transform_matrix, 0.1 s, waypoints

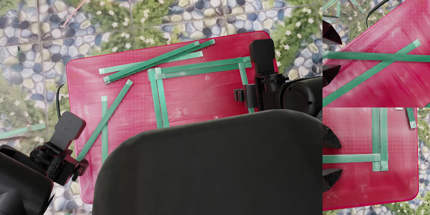R 331 -259 13, 32 -3 -95, -9 -100 0, 37. L 255 213 33, 17 -17 -97, -70 -72 0, 36. Camera 97 29 1030, 23 -5 -97, -22 -98 0
right matrix: 0.945 -0.087 0.315 0.331 -0.083 -0.996 -0.026 -0.259 0.316 -0.002 -0.949 0.013; gripper: 0.037
left matrix: 0.697 -0.697 0.172 0.255 -0.675 -0.717 -0.171 0.213 0.243 0.003 -0.970 0.033; gripper: 0.036

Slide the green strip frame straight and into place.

right matrix: 0.946 -0.087 0.314 0.332 -0.084 -0.996 -0.024 -0.259 0.314 -0.004 -0.949 0.013; gripper: 0.036
left matrix: 0.699 -0.692 0.177 0.254 -0.672 -0.721 -0.168 0.213 0.244 -0.001 -0.970 0.033
